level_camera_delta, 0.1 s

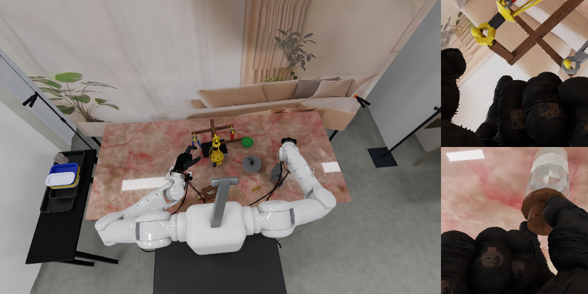R 386 1307 756, -26 95 17, -57 -1 -82, 25, tips 13 -126 198, 8 -166 197, 8 -122 130, 21 -120 123, 32 -118 111. L -144 1119 614, 91 -5 42, -42 0 91, 48, tips -18 113 192, -15 175 195, -1 122 125, 9 123 120, 18 125 101. Camera 1426, -1 86 51, 100 2 0

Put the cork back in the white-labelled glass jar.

R499508498500501501486i500500500m500500500 L500500500500500500502t501500500i500499500
